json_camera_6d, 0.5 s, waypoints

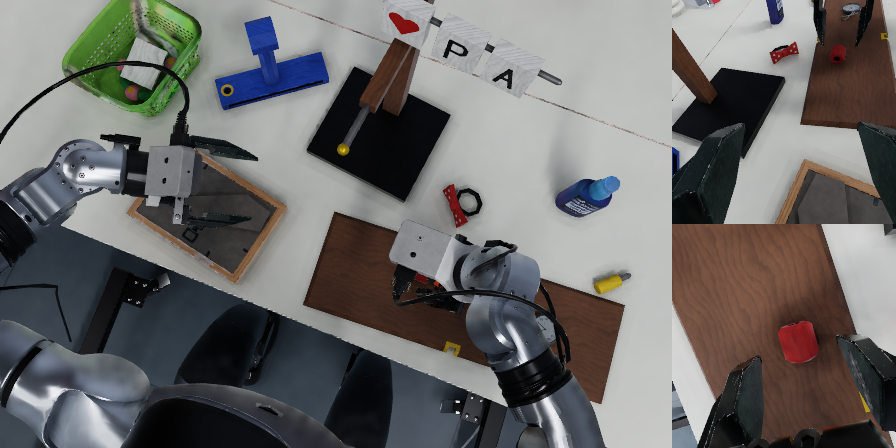R 116 60 791, -32 4 95, 40 -90 18, 49. L -103 -41 716, 93 11 36, -10 99 -4, 64. Camera 833, 0 -19 -98
{"right": {"position": [0.116, 0.060, 0.791], "rotation": [-0.857, -0.437, -0.273, 0.401, -0.898, 0.180], "gripper": 0.049}, "left": {"position": [-0.103, -0.041, 0.716], "rotation": [0.362, 0.003, -0.932, -0.100, 0.994, -0.035], "gripper": 0.064}}

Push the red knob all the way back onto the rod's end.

{"right": {"position": [0.113, 0.061, 0.808], "rotation": [-0.870, -0.414, -0.267, 0.379, -0.909, 0.174], "gripper": 0.048}, "left": {"position": [-0.103, -0.041, 0.716], "rotation": [0.361, 0.005, -0.932, -0.100, 0.994, -0.034], "gripper": 0.064}}
